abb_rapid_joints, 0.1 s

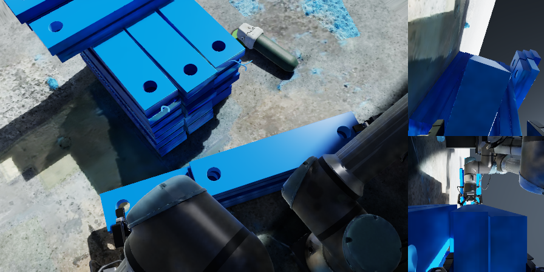R joints 1 -35 94 -57 -72 -90, 222 -593 183, 28 96 3, -1 -3 100, 69. L joints 12 -33 152 -118 34 -108, 412 72 149, 93 -38 -1, 12 27 96, 88. Camera 121 13 1100, 34 -24 -91, -57 -82 0
T_ROB_R: MoveAbsJ [1.4,-35.4,94.0,-56.9,-72.3,-90.0], vmax, fine, tool0;
T_ROB_R: g_MoveTo 68.7;
T_ROB_L: MoveAbsJ [11.9,-33.3,152.2,-118.1,34.1,-107.9], vmax, fine, tool0;
T_ROB_L: g_MoveTo 87.6;

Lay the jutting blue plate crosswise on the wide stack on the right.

T_ROB_R: MoveAbsJ [1.7,-35.7,94.8,-57.4,-72.1,-90.1], vmax, fine, tool0;
T_ROB_R: g_MoveTo 27.9;
T_ROB_L: MoveAbsJ [12.5,-31.6,152.1,-119.8,34.7,-107.8], vmax, fine, tool0;
